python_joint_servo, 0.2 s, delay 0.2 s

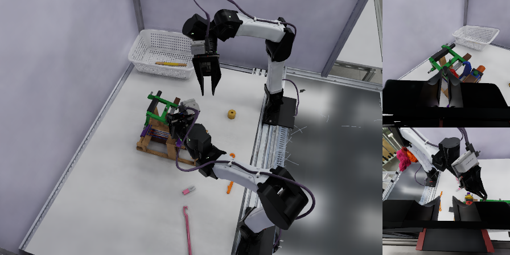R joints 28 100 119 -68 -67 -36, 256 -3 376, -20 94 -28, 97 15 -17, 29. L joints -28 78 46 32 17 10, 370 62 270, 71 -70 1, -69 -70 -17, 10. Camera 126 621 1074, 16 -55 -82, -96 -28 -1
right.servo_j([0.486, 1.746, 2.069, -1.180, -1.165, -0.633])
right.gripper.move(0.029)
left.servo_j([-0.482, 1.360, 0.808, 0.551, 0.296, 0.181])
left.gripper.move(0.010)

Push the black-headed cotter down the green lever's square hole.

left.servo_j([-0.470, 1.368, 0.800, 0.566, 0.318, 0.180])
left.gripper.move(0.000)
